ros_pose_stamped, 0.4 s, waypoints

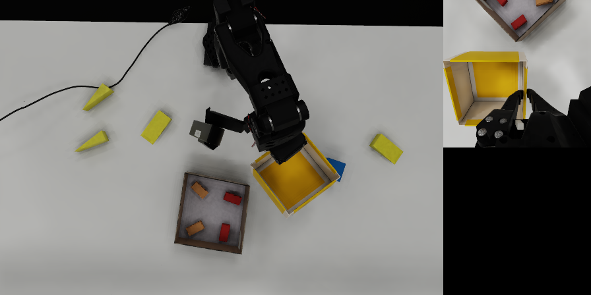R 172 88 133, 22 12 -97, -71 -66 -24, 5. Camera 184 -2 738, -2 0 -100, -11 99 1
pose: {position: {x: 0.1721, y: 0.0883, z: 0.1334}, orientation: {x: -0.909, y: 0.397, z: -0.079, w: 0.099}}
gripper: {position: 0.0048}

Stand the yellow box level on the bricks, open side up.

pose: {position: {x: 0.2322, y: 0.0063, z: 0.1344}, orientation: {x: -0.726, y: 0.676, z: -0.087, w: 0.094}}
gripper: {position: 0.0000}
